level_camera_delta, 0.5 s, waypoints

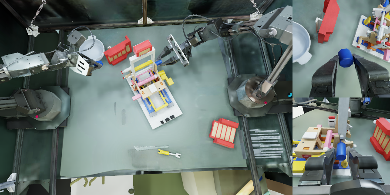R 51 753 361, -83 35 -43, -47 -2 88, 18. L -209 710 332, 57 75 34, 75 -30 -59, 26. Camera 861, -1 97 26, 100 1 0

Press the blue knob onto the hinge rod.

R500500500500500500482 L546536443492498429474
